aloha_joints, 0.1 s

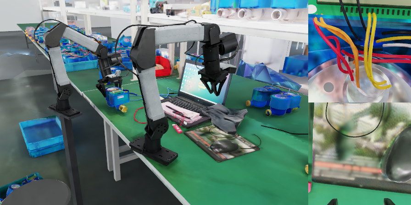R joints -30 78 80 -78 -5 -11, 237 -433 223, 26 -6 -96, -31 -95 -3, 31. L joints -22 83 53 -54 23 77, 211 157 89, -5 -39 -92, -99 17 -1, 89. Camera -626 -832 544, 72 59 -37, 64 -77 0
[-0.383, 1.449, 0.917, -0.937, 0.394, 1.342, 0.90, -0.528, 1.354, 1.403, -1.364, -0.082, -0.197, 0.31]

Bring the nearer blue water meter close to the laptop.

[-0.382, 1.485, 0.892, -0.904, 0.393, 1.343, 0.49, -0.683, 1.455, 1.314, -1.281, -0.038, -0.191, 0.06]
